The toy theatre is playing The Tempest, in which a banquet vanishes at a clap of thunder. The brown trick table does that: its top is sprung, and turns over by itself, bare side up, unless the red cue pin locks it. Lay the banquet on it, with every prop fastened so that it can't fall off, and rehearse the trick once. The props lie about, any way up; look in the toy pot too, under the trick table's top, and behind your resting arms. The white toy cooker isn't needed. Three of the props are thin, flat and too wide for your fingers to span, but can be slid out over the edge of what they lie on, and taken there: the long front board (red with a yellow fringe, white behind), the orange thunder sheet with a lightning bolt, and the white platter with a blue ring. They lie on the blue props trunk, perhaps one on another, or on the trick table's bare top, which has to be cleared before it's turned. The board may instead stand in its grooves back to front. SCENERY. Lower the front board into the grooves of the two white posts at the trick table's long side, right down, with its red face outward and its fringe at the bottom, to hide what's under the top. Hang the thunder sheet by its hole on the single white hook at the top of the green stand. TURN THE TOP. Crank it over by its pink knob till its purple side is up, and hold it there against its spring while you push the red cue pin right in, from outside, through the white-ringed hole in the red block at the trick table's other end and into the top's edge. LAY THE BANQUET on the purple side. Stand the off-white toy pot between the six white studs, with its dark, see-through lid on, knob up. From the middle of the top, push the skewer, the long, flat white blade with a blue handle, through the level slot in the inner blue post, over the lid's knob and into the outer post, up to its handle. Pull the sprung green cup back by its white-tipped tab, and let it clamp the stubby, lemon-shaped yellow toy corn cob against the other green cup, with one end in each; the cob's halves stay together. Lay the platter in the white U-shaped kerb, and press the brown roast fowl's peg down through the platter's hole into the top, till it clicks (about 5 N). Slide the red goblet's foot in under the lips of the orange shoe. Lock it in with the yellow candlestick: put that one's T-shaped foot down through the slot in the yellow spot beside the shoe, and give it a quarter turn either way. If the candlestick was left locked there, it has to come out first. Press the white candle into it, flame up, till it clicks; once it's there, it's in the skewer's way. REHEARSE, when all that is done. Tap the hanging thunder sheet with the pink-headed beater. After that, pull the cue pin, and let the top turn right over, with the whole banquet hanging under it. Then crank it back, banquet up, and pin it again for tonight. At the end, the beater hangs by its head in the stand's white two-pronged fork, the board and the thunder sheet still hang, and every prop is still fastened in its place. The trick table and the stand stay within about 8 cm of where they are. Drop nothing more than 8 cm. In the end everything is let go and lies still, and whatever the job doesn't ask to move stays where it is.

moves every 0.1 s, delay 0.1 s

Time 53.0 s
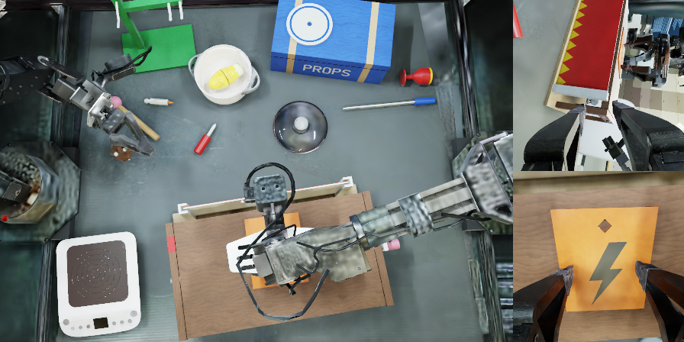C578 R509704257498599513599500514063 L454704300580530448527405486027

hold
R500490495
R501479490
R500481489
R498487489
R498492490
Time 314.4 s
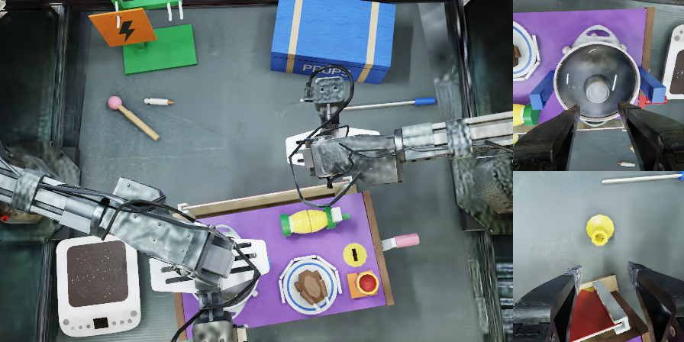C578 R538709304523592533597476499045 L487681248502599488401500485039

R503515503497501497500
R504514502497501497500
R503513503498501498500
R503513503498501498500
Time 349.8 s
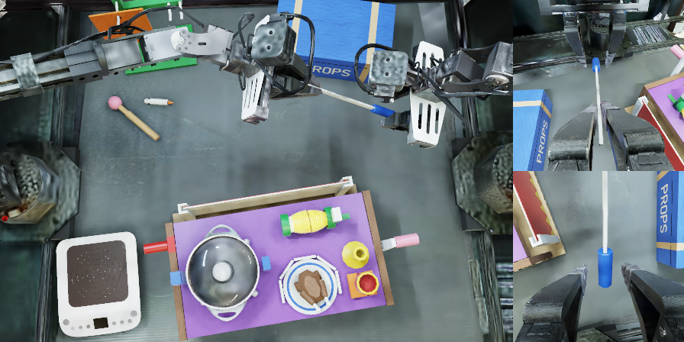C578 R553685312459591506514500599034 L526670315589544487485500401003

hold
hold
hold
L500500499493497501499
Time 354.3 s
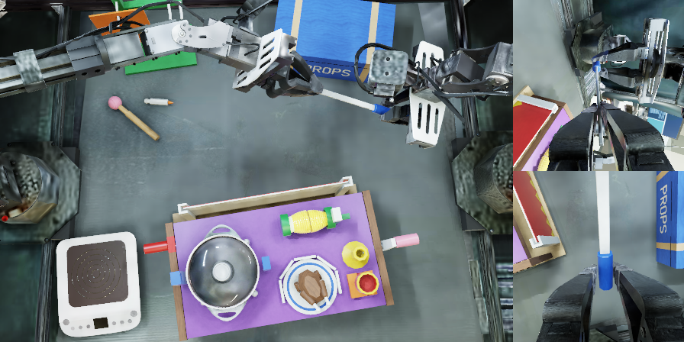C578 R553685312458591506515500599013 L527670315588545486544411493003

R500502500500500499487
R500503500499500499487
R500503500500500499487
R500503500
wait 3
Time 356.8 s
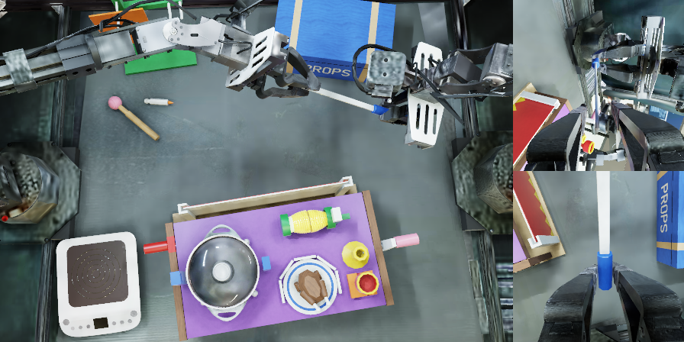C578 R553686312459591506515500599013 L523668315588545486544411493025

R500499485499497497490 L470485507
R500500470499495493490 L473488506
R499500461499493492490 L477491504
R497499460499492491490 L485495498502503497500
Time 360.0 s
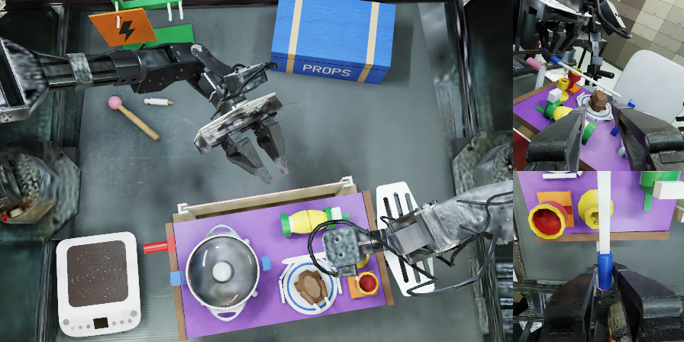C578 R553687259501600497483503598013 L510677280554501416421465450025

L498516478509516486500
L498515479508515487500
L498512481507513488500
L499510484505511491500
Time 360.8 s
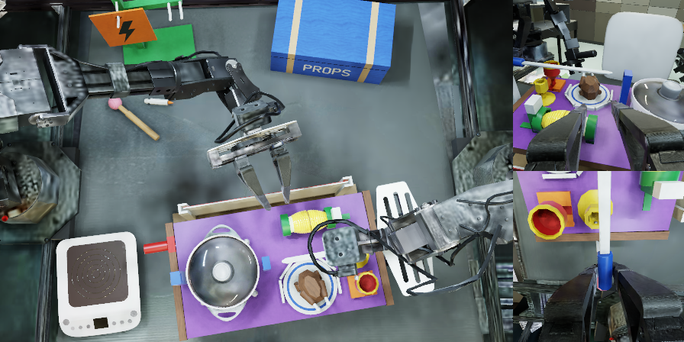C578 R553687259501600497483503598013 L510684271534507406406491466025

L499505490502507495500
L499504490502506495500
L498504490502506496500
L499502493500504497500
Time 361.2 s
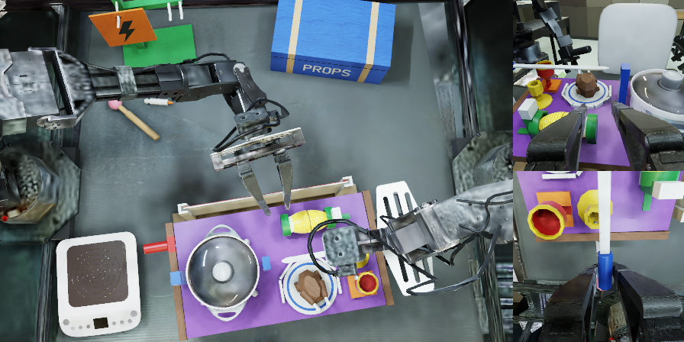C578 R553687259501600497483503599013 L509686269528510405404498471025

L499500495
L499500496
L499499496
L499499496
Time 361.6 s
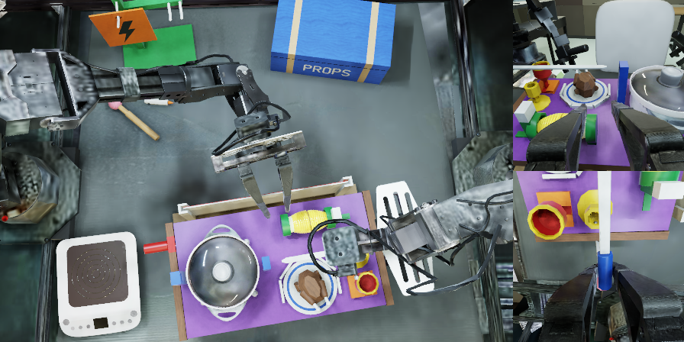C578 R553687259501600497483503599013 L509687269526510404404500473025

L499499496
L500499497
L500499498
hold
hold
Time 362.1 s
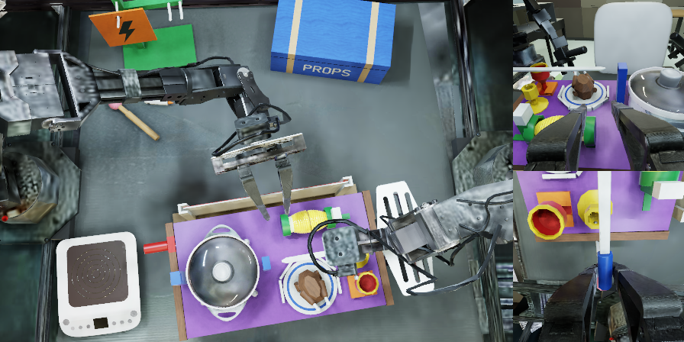C578 R553687259501600497483503599013 L509687268526509404403500474025

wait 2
R497500500503501500490
R494500500505501500490
R492501499507500500490
R494503498506499499490
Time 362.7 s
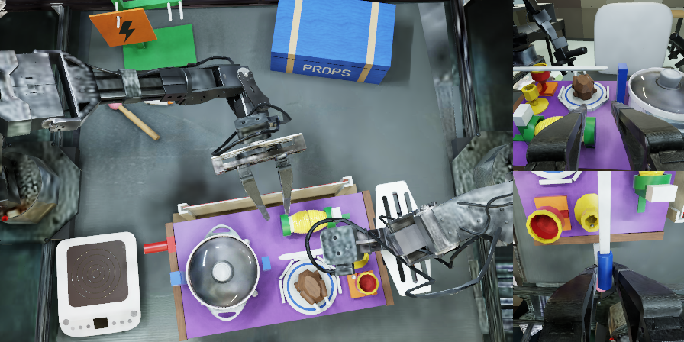C578 R551686259500600500485500599013 L509687268526509404403500474025

R497503499504499499490
R499503500
R500504500
R500504499
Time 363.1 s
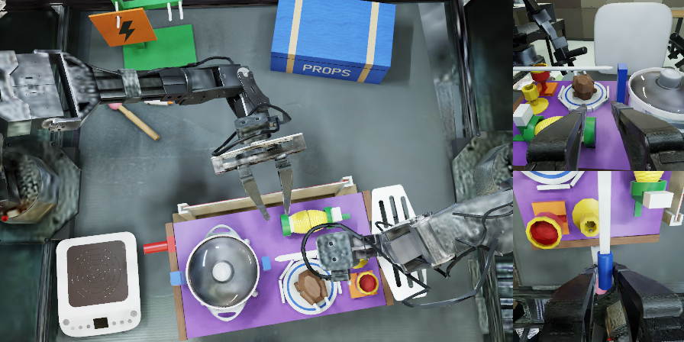C578 R550686259500600504484496599013 L509687268526509404403500474025

R500504499
R501503499
hold
hold
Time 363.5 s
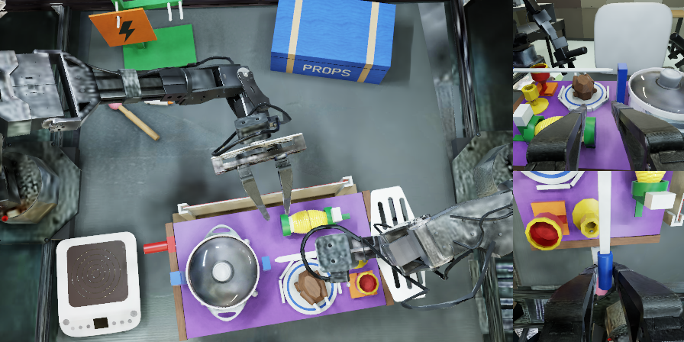C578 R550687259501600504484496599013 L509687268526509404403500474025

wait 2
R497500499
R494499499502500500490
R494499499
R494499499
R492499498
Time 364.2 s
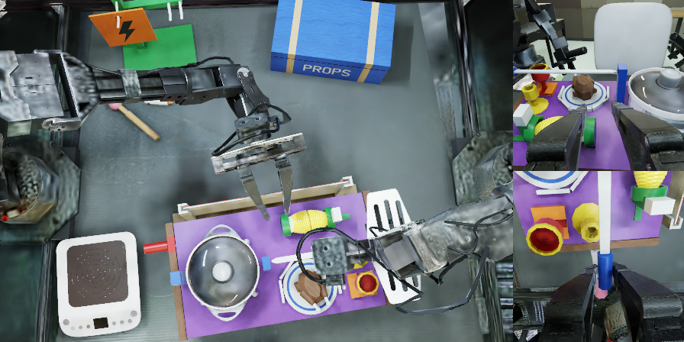C578 R549687258501600506484494599013 L509687268526509404403500474025

R493499499
R492498500
R491498500
R492499501
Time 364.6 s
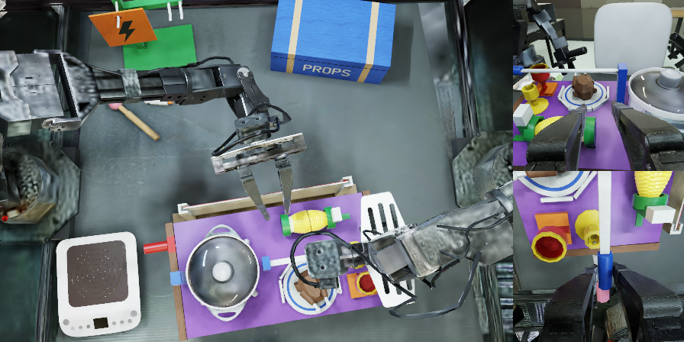C578 R547687258501600506484494599013 L509687268526509404403500474025

R492499500
R491498500
R491498500
R491498500
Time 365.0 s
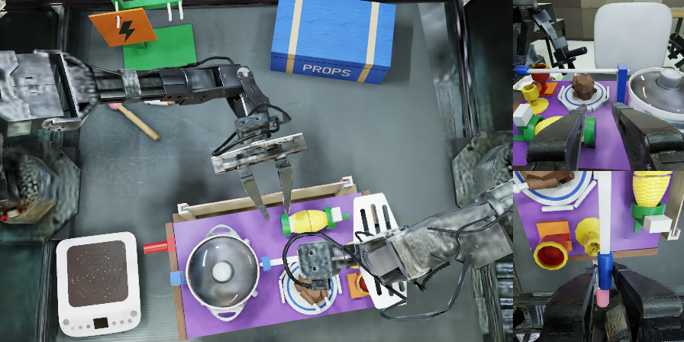C578 R544687257501600507484494599013 L509687268526509404403500474025

R491498500
R492498501
R491498501
R491498500
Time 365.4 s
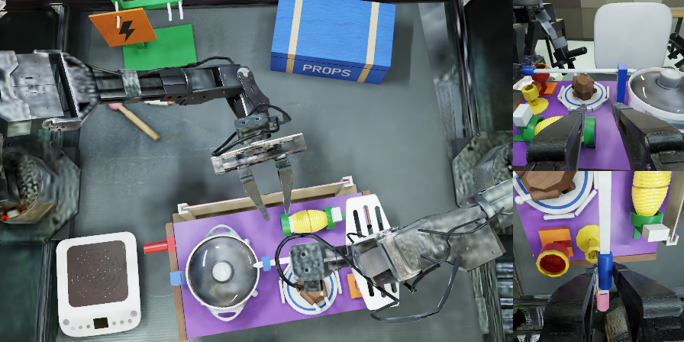C578 R542687257501600507484494599013 L509687268526509404403500474025

R491498500
R491498500
R491498500
R492499500
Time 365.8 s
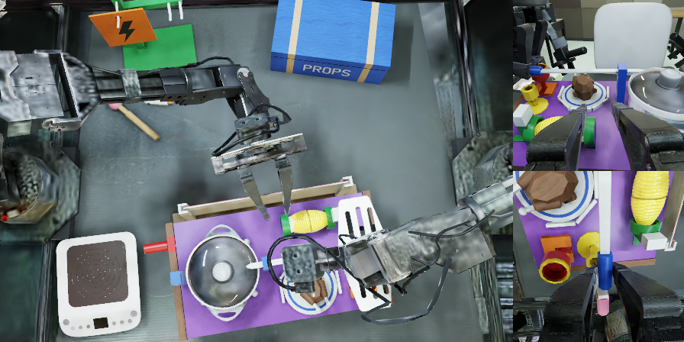C578 R539687256501600507484494599013 L509687268526509404403500474025

R492498500
R491498500
R491498501
R491498500
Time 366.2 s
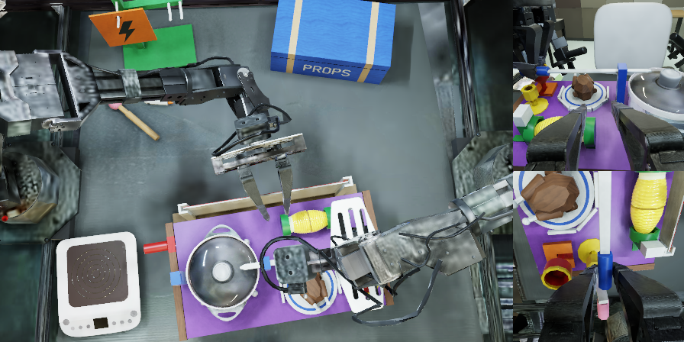C578 R536687256501600507484493599013 L509687268526509404403500474025

R491498500
R492498501
R492497501
R492498500
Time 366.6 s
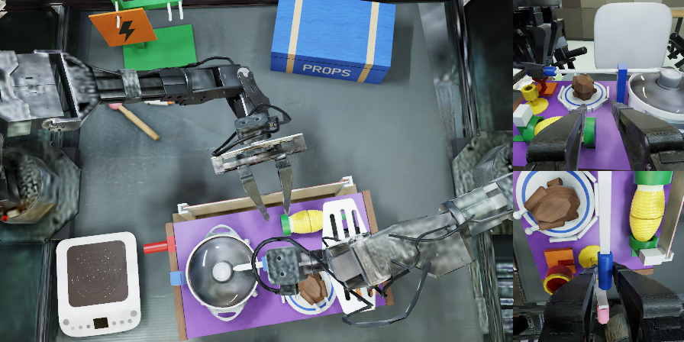C578 R534687256501600507484494599013 L509687268526509404403500474025

R492497500
R491498500
R491498500
R491498501
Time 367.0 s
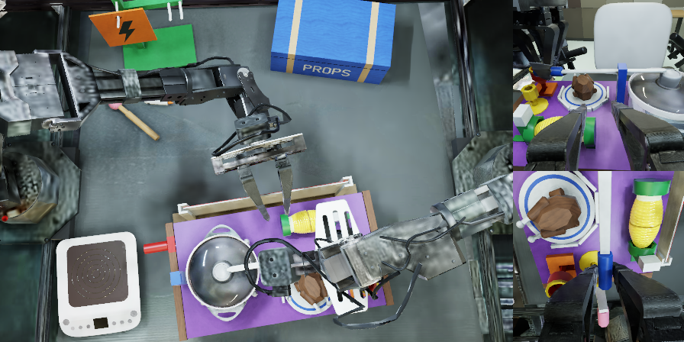C578 R531687255501600507484493599014 L509687268526509404403500474025

R492497501
R491497500
R492498500
R492498501
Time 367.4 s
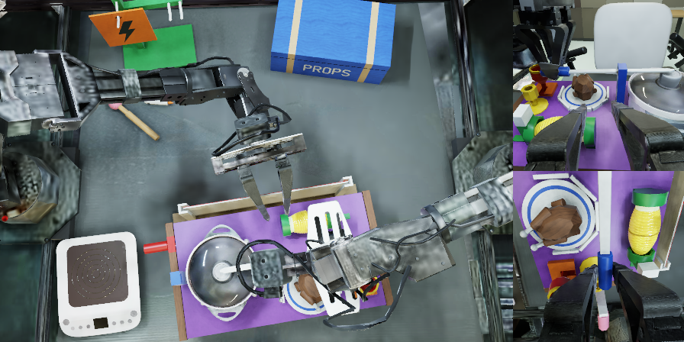C578 R528687255501600507484493599014 L509687268526509404403500474025

R491497500
R492498501
R492498501
R491497501
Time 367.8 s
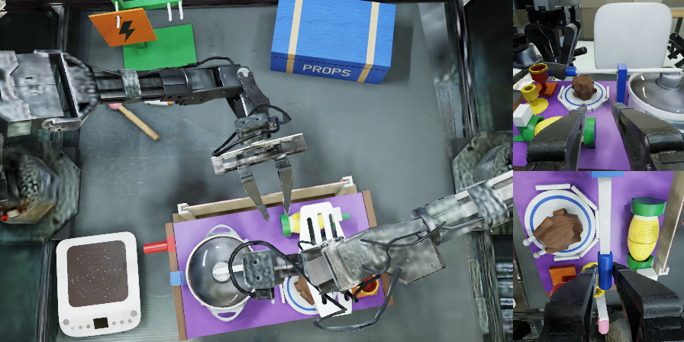C578 R526687254501600507484493599014 L509687268526509404403500474025

R492498501
R492497501
R492498501
R492498500
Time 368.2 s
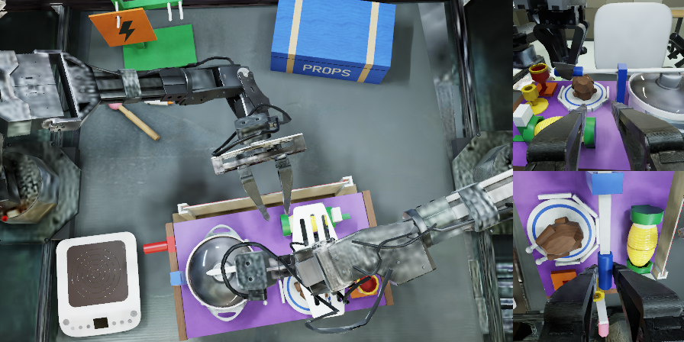C578 R523687254501600507484494599014 L509687268526509404403500474025

R492498500
R491497501
R492498501
R492497501
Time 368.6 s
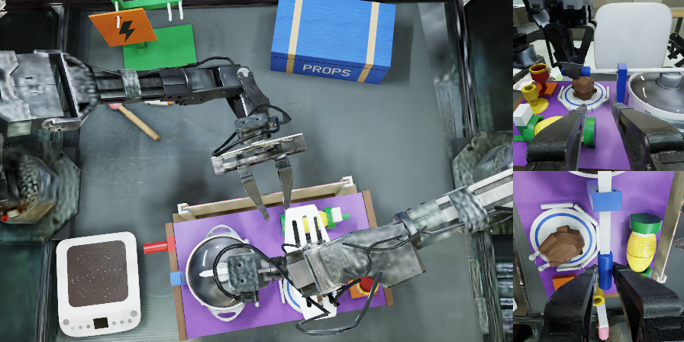C578 R521687254501600507484493599014 L509687268526509404403500474025

R492498501
R492498501
R492498500
R491498501
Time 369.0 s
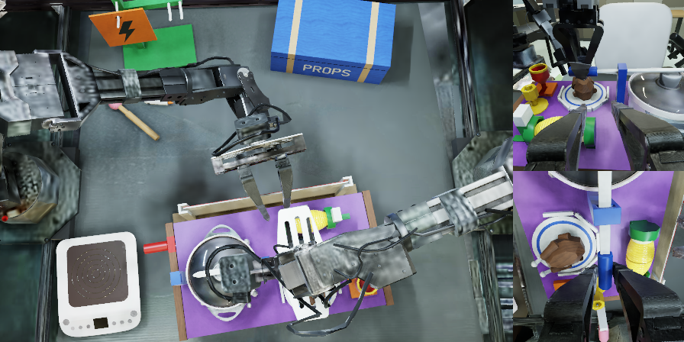C578 R518687253501600507484493599014 L509687268526509404403500474025

R492498501
R495498502
R498498502
R498498501
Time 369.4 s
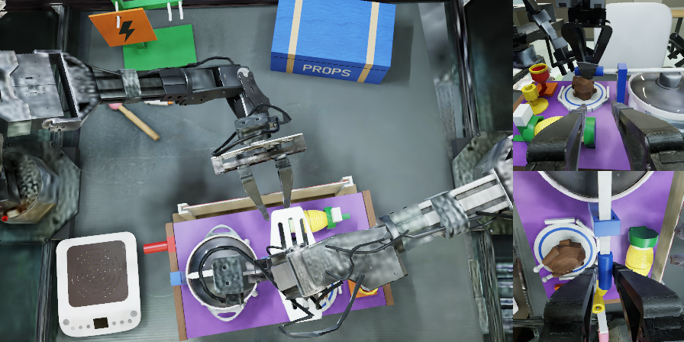C578 R516687253501600507484494599014 L509687268526509404403500474025

R499498502
R499498501
R499499502
R500498502
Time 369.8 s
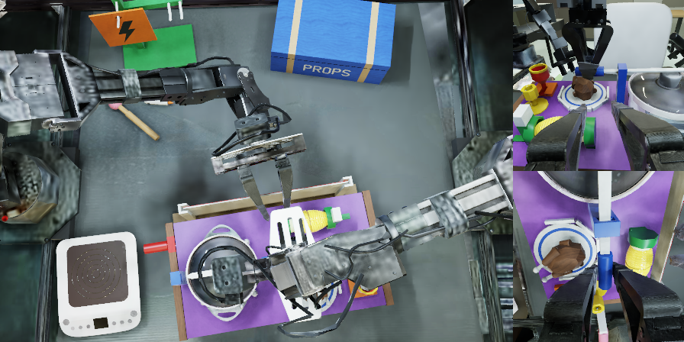C578 R516687253501600507484494598014 L509687268526509404403500474025

hold
hold
R500500500
R500500500
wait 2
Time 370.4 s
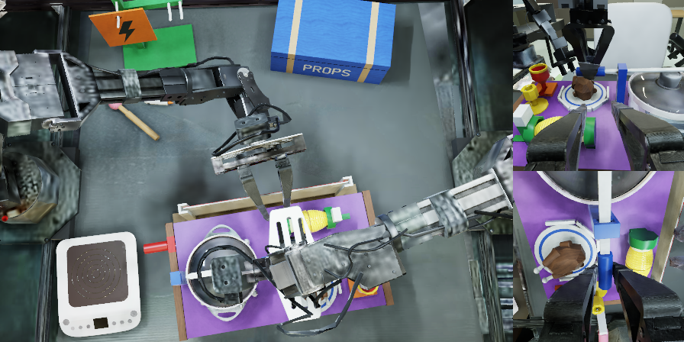C578 R516687253501600506484494599014 L509687268526509404403500474025

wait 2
R501499501501500498490
R503498502501501496490
R502499502501500497490
hold
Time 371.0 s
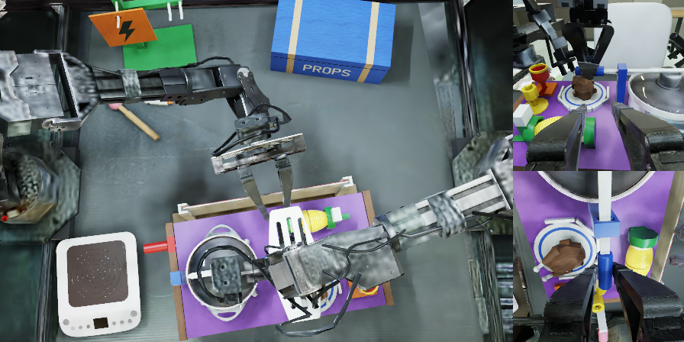C578 R516687253503600507484494598014 L509687268526509404403500474025

hold
hold
hold
hold
hold
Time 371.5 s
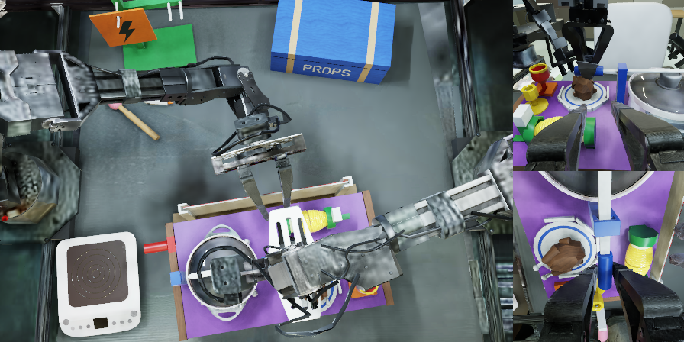C578 R516687253503600507484494598014 L509687268526509404403500474025

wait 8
R500500501501501500490
R500500501
hold
hold
hold
hold
hold
hold
hold
R498500500
R495499499498500500490
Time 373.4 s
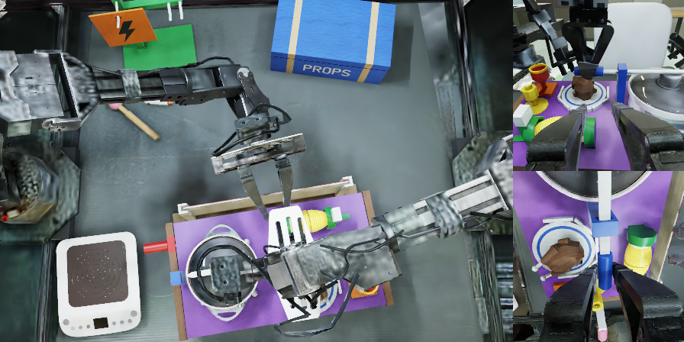C578 R516687253504600507484493598013 L509687268526509404403500474025

R492499499
R491500499
R493499500
R493500500
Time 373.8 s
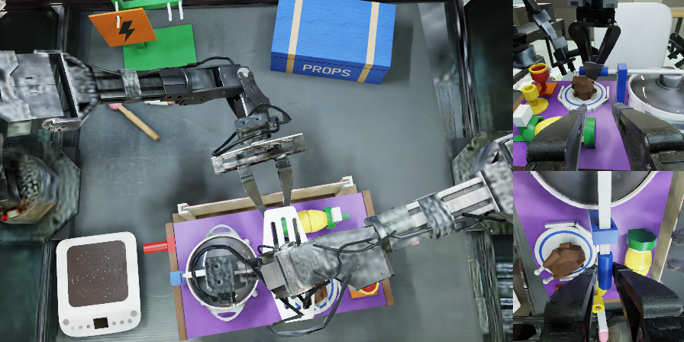C578 R514687253504600507485494599013 L509687268526509404403500474025

R492500499
R493499500
R493500500
R492499499
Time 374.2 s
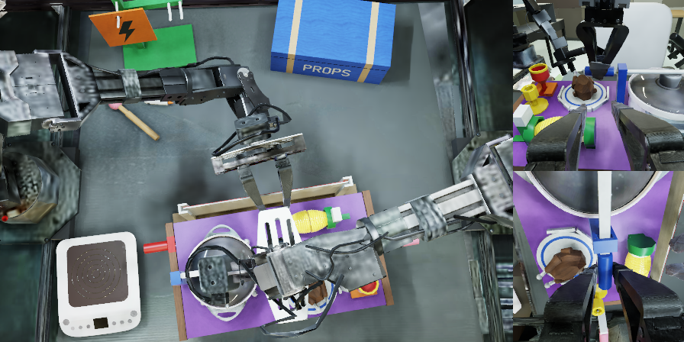C578 R512687253504600506485494599013 L509687268526509404403500474025

R494499500
R496499501
R497499501
R497499501
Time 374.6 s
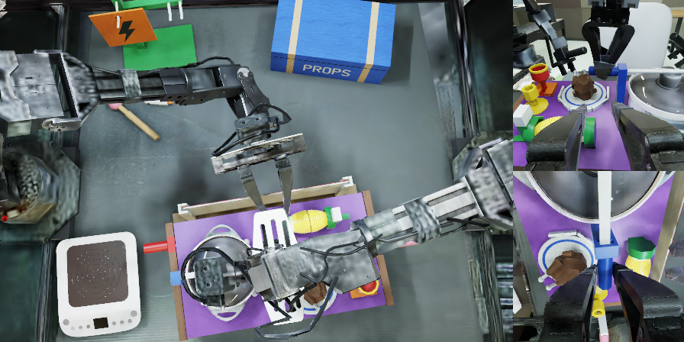C578 R511687252504600506485494599013 L509687268526509404403500474025

R498500501
R498499500
R498499501
R497499501
R498499501
R498499501
R498499501
R497499501
R498499501
R498499501
R498499501
R498500501
R498500501500500501515 L495502508505498506509
R497499501500500501515 L490505516510495512509
